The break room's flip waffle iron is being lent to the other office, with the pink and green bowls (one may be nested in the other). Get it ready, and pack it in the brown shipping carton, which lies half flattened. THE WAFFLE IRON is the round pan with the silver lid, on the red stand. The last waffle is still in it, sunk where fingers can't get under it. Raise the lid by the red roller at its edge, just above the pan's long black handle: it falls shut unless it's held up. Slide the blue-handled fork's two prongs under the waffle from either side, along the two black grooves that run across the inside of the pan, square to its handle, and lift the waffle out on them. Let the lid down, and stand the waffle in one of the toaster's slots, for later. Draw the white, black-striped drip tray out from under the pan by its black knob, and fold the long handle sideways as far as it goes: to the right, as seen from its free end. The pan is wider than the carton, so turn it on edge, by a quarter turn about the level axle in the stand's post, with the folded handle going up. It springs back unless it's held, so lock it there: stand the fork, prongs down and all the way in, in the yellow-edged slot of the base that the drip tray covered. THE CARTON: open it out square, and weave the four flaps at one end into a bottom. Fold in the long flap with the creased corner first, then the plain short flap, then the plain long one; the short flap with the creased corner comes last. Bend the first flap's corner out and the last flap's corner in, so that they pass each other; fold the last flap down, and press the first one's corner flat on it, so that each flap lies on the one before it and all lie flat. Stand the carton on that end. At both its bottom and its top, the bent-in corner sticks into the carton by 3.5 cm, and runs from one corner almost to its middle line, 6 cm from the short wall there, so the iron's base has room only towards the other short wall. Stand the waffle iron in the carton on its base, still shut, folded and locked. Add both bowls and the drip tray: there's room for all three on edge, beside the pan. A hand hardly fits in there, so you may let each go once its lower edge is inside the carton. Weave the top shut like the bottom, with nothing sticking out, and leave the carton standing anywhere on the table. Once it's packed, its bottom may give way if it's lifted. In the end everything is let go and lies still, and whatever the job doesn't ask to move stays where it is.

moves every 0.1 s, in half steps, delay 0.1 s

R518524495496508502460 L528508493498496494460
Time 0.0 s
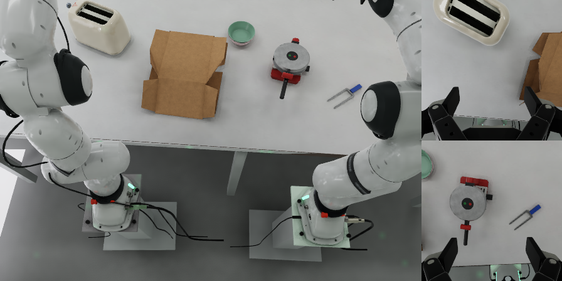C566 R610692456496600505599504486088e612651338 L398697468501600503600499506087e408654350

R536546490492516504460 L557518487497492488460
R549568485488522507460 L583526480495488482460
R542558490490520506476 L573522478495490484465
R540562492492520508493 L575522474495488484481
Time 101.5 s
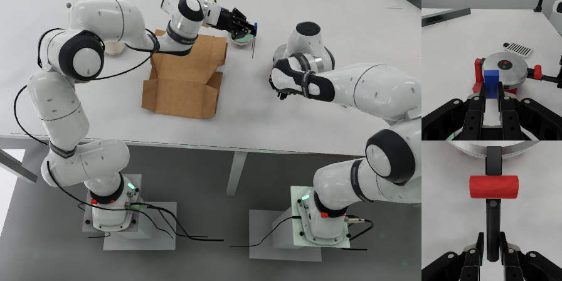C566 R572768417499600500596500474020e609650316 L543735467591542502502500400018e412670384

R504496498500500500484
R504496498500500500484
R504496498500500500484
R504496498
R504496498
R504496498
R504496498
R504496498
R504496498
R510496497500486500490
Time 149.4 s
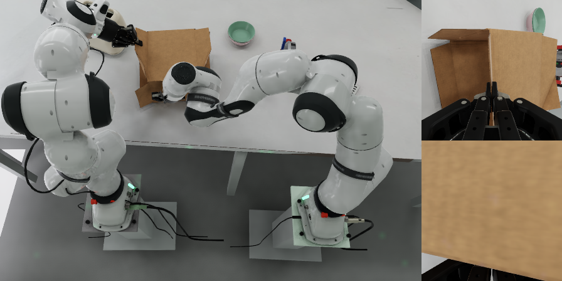C566 R458777414469590529594526521000e574668356 L436745457566572520574432501004e423653336

R595406433516452499500 L496506498
R593416443516450499500 L496506498
R590426449516450499500 L496506498
R588434456518452499500 L496506498
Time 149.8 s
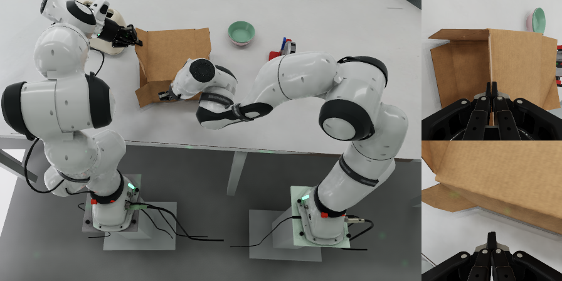C566 R465761409460587528586525545000e585658346 L436745457566572520574432501004e423653336

R586438458518452499500 L496506498
R590448463520452499500 L496506498
R597454469522452499500 L496506498
R607470479522452499500 L496506498
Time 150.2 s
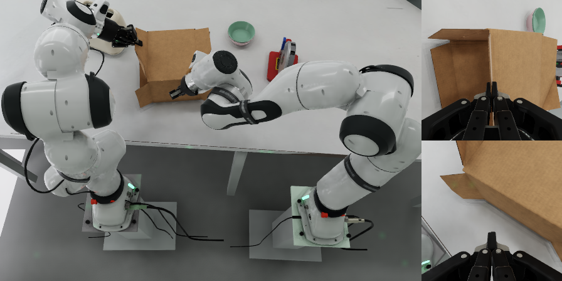C566 R472751406451584524571523567000e593653336 L436745457566572520574432501004e423653336

R615482486522452499500 L496506498
R622492492522452499500 L496506498
R622498490520452499500 L496506498
R619500486518450499500 L496506498
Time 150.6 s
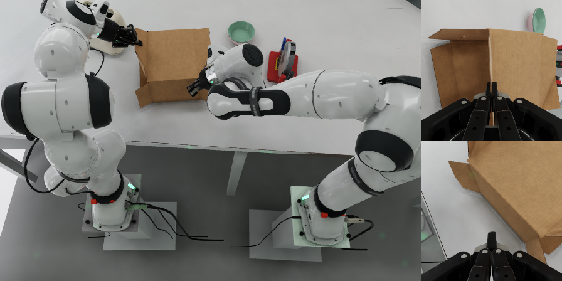C566 R485747409445581521552514584000e600651327 L436745457566572520574432501004e423653336

R617498482516450501500 L496506498
R613496482514448503500 L496506498
R607496483512450503500 L496506498
R577498474508462504500 L496506498
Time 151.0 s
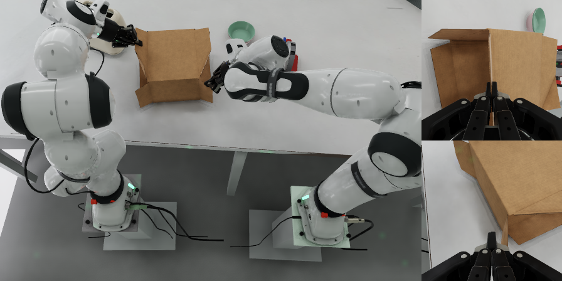C566 R501746414441579515530504595000e607650324 L436745457566572520574432501004e423653336

R553506481504470506500 L496506498
R531512486502476506500 L496506498
R522518491500478506500 L496506498
R516518493500482504500 L496506498
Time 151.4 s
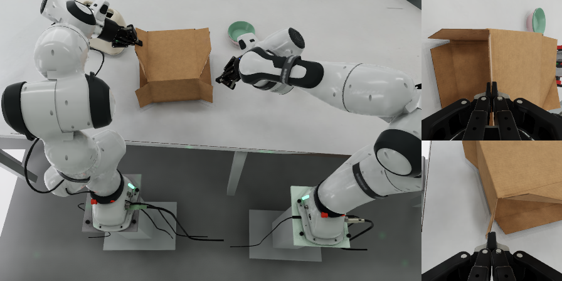C566 R509746418439578511516498599000e611650323 L436745457566572520574432501004e423653336

R505516486498488504500 L496506498
R495512480496492504500 L496506498
R491510474494494504500 L496506498
R491508474494494506500 L496506498
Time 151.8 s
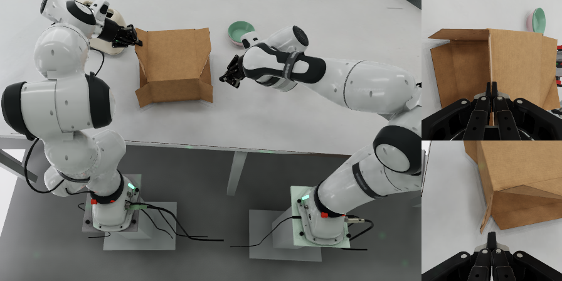C566 R512748420439579510512497599000e611650324 L436745457566572520574432501004e423653336

R485514475494494506500 L496506498
R481520475494494506500 L496506498
R477524477494494504500 L496506498
R481520479494494504500 L496506498
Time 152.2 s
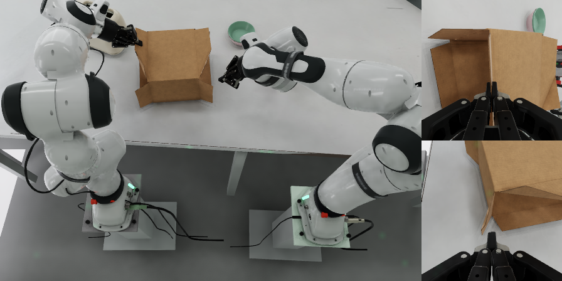C566 R511748419438578509512497599000e610650325 L436745457566572520574432501004e423653336

R481520481496496504500 L496506498
R481520481496496504500 L496506498
R479520481496496504500 L496506498
R479522481498496504500 L496506498
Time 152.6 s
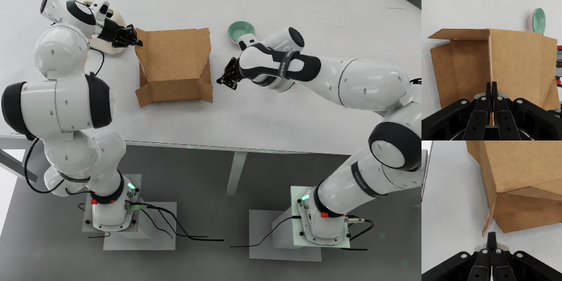C566 R510750419439579508511498599000e609650327 L436745457566572520574432501004e423653336

R481518483498498506500 L496506498
R485514483 L496506498
R489510483 L496506498
R493508482 L496506498
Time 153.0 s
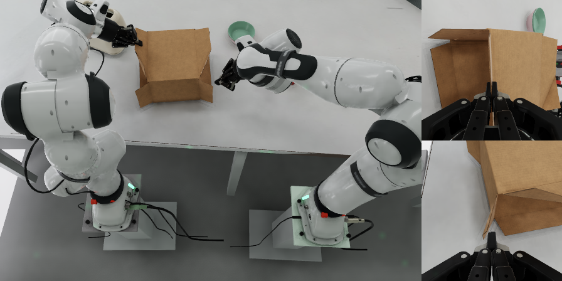C566 R508752419438578508511499599000e607650328 L436745457566572520574432501004e423653336

R493506482 L496506498
R493506482 L496506498
R493506482 L496504498
R493508482 L496506498
R493508482 L496506498
R495508482 L496506498
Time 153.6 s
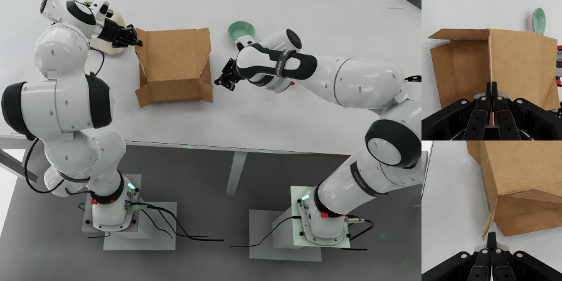C566 R508752419438578508510499599000e607650328 L436745457566572520574432501004e423653336

R497508482 L496506498
R497506482 L496506498
R497506484 L496506498
R497506484 L496506498
R497506484 L496504498
R497506484 L496506498
R497506484 L496506498
R497508484 L496506498
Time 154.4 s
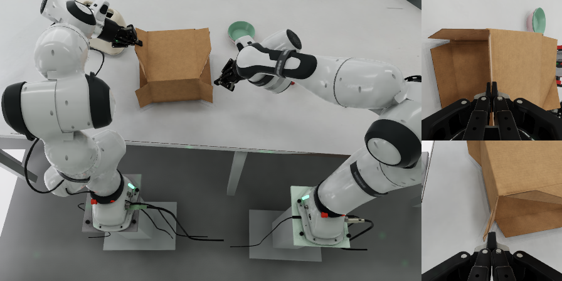C566 R507752419437577507510499599000e607650328 L436745457566572520574432501004e423653336

R499508486 L496504498
R501506490 L496506498
R504502494 L496506498
R504502496 L496504500
